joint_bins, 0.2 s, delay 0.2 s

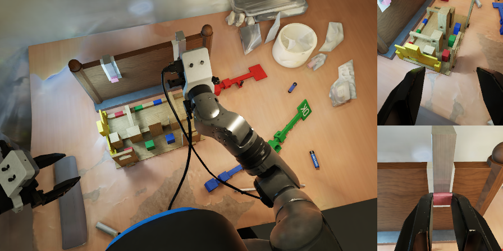R joints -38 -20 10 -10 40 38 -38, 413 -146 154, 96 -10 -26, -11 -99 -1, 16. L joints -34 80 -18 1 -49 17 -64, 280 153 157, 22 -82 -53, -96 -27 1, 52. Camera 90 -14 687, 32 -14 -94, -40 -92 0

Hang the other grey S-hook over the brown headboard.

115 128 123 139 136 142 127 0 128 128 128 128 128 128 128 162
